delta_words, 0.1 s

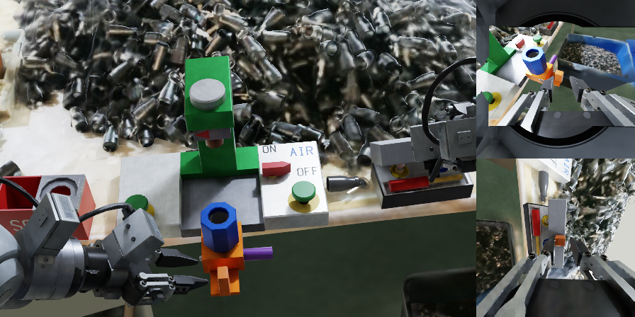R 230 742 703, -21 73 65, -8 -67 73, 29. L -107 752 500, 72 61 33, 42 0 -91, 35. Camera 850, -5 73 68, 100 7 0

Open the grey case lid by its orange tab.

R up 14 away 24 tipnear 7 cw 1 tipright 2 close 1 L right 0 close 1
